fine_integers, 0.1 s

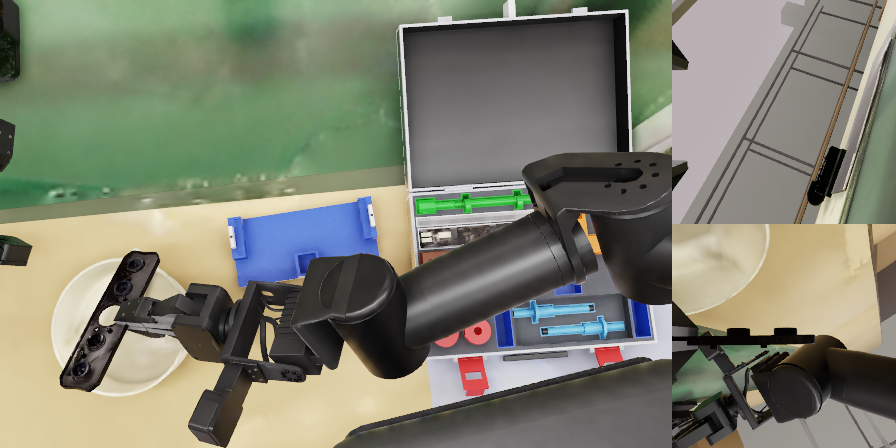R 247 279 177, 30 92 -27, 55 6 83, 3. L 506 403 205, 82 -57 8, 56 75 -35, 62. Camera 190 50 904, 15 -3 -99, -22 -98 0
24714,27886,17662,-9893,-21892,-18138,303,50633,40267,20490,1957,15263,-7750,6154

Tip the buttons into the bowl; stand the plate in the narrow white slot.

24125,29056,16844,-9642,-21942,-18054,0,50646,40279,20485,1955,15263,-7746,6163
